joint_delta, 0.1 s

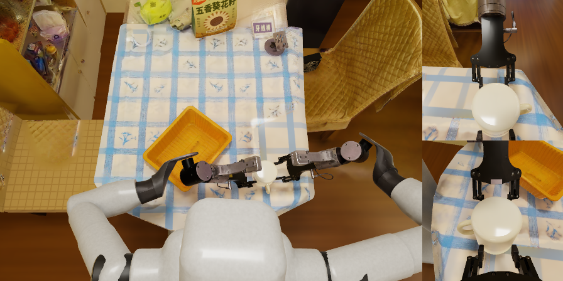R joints 78 76 -113 -98 40 -17 51, 309 -208 111, -4 75 -66, 99 11 7, 45. L joints -38 33 74 -112 -34 42 -13, 297 -110 103, 14 -73 -67, -99 -13 -7, 45. Camera 33 38 1174, 34 -1 -94, -1 -100 1

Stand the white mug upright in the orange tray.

R511525509456487497479499 L489509496462512505509499
